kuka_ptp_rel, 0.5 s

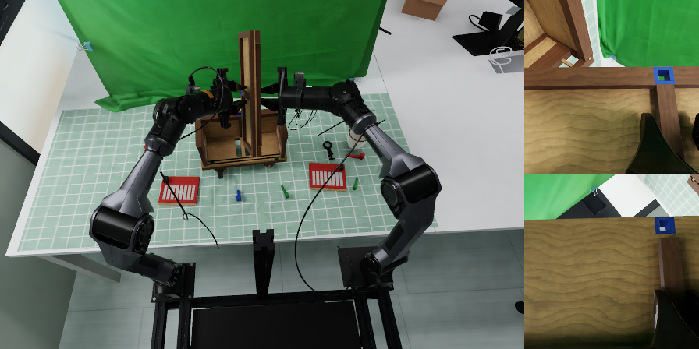R joints 22 101 -91 77 50 39, 388 32 360, 30 93 -22, -61 1 -79, 14. L joints -21 86 -88 -26 40 -82, 399 71 353, 64 -58 -49, 60 -1 80, 31. Camera -170 45 951, 48 -3 -88, -5 -100 1

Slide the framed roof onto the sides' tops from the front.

R: GRIP(0.0)
L: PTP_REL {A1 -0.33, A2 0.88, A3 -0.33, A4 0.10, A5 -0.57, A6 -0.09}
L: GRIP(32.6)
